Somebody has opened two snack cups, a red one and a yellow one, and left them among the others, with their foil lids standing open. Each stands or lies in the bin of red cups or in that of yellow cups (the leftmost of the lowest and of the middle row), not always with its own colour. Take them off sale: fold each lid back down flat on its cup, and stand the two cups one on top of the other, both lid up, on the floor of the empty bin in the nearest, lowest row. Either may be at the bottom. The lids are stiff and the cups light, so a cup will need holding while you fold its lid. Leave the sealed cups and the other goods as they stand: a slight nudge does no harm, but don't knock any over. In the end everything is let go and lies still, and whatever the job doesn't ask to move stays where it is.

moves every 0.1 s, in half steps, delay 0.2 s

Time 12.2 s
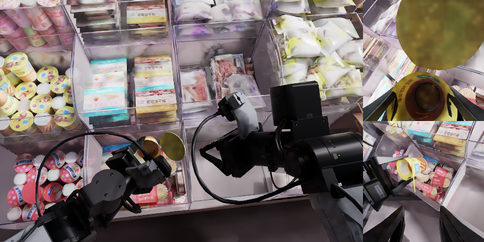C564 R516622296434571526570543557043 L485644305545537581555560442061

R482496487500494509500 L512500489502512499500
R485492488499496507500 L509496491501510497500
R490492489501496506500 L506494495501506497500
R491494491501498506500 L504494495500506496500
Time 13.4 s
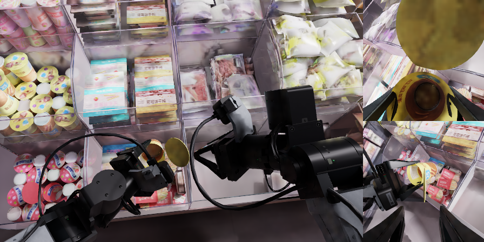C564 R512621294430567524565547559043 L487646303550538577550560438061

L500492500
L500494500
hold
hold
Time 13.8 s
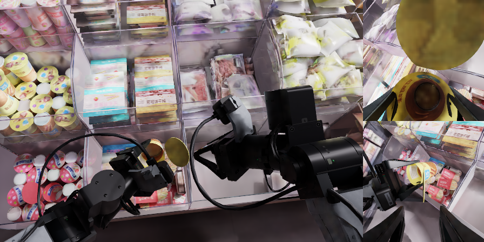C564 R512621294430567524565547559043 L487645303551538578550560438061

hold
R495508503 L500500500500500500490
R487516505498500501500
R476530506494502501500
R468540508492504502500
R464548509489506501493
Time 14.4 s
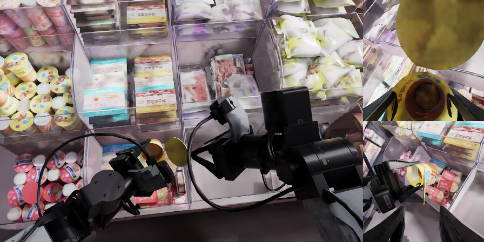C564 R510623295428566524564547561043 L487645303551538578550560438061

R467550510488508499493
R469550514489508497483
R470550516491508496485
R477546516490508494487
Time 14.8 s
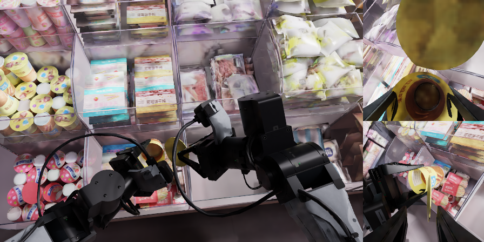C564 R502629296426564523562549561029 L487645303551538578550560438061

R483538511490506494494
R491526509493506495481
R497518506494504497483
R495512498
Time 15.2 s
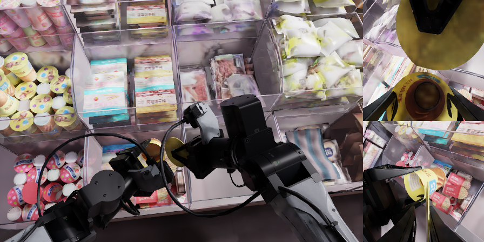C564 R499633298428565524564549559010 L487645303551537578551560438061

R494510497
R494510497
R494510497
R494510497
R494508497
